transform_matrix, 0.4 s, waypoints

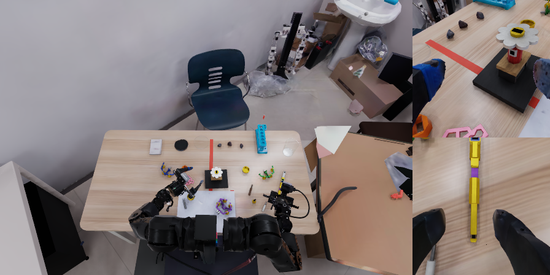R 257 -338 64, 59 -24 -77, -37 -93 1, 38. L 339 81 127, 65 -75 -15, -76 -64 -11, 80. Camera -139 9 1249, 53 2 -85, 1 -100 -2
right matrix: 0.716 -0.367 0.593 0.257 -0.279 -0.930 -0.239 -0.338 0.640 0.006 -0.769 0.064; gripper: 0.038
left matrix: 0.013 -0.762 0.647 0.339 -0.188 -0.638 -0.747 0.081 0.982 -0.112 -0.151 0.127; gripper: 0.080

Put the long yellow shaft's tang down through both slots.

right matrix: 0.714 -0.376 0.591 0.287 -0.285 -0.927 -0.245 -0.351 0.640 0.006 -0.768 0.012; gripper: 0.037
left matrix: 0.013 -0.763 0.646 0.339 -0.187 -0.637 -0.748 0.081 0.982 -0.112 -0.151 0.127
